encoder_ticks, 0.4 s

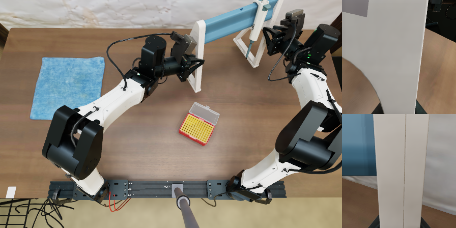R joints -24 113 82 10 -46 -13, 545 -355 244, 89 39 -25, 40 -92 -2, 22. L joints -29 110 75 17 39 -6, 421 -107 236, 34 -91 -24, -87 -40 30, 14. Camera 61 -5 788, 30 -1 -95, 0 -100 1
1774,3331,2982,2163,1528,1898,22,1719,3294,2899,2244,2492,1975,14

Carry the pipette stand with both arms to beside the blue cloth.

1861,3316,2938,2239,1621,1944,0,1813,3283,2877,2238,2599,2027,0
